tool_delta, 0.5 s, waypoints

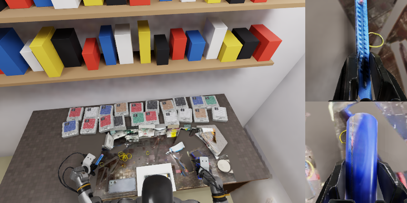R 289 1044 330, 1 80 60, 100 2 -4, 36. L -367 1043 340, 25 81 52, 91 0 -42, 14. Camera 1079, 0 77 64, 100 0 0

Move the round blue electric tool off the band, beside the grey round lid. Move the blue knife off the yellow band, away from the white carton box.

R507542496498503500484 L495471499500498499486
